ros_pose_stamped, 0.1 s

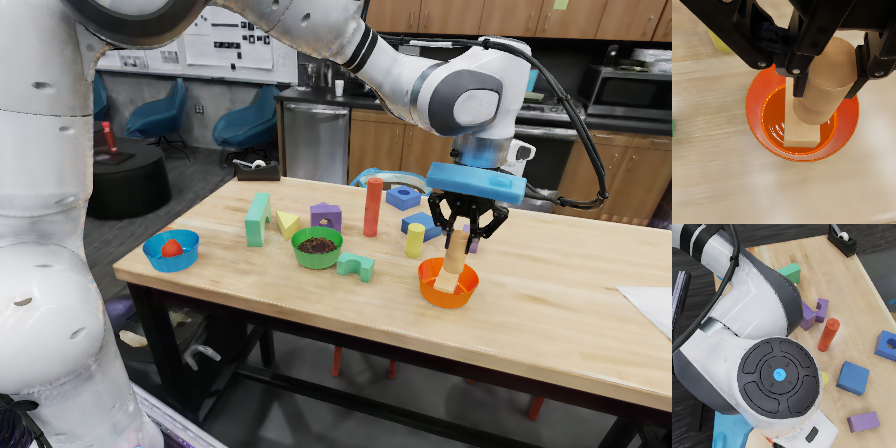R 492 -376 132, -1 1 -100, 0 -100 -1, 32. Camera -124 -427 505, 77 39 -50, 45 -89 2
pose: {position: {x: 0.4921, y: -0.3759, z: 0.1318}, orientation: {x: -1.000, y: 0.001, z: 0.007, w: 0.004}}
gripper: {position: 0.0323}

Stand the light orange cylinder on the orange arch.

pose: {position: {x: 0.5021, y: -0.3692, z: 0.1175}, orientation: {x: -1.000, y: 0.002, z: -0.001, w: -0.002}}
gripper: {position: 0.0002}
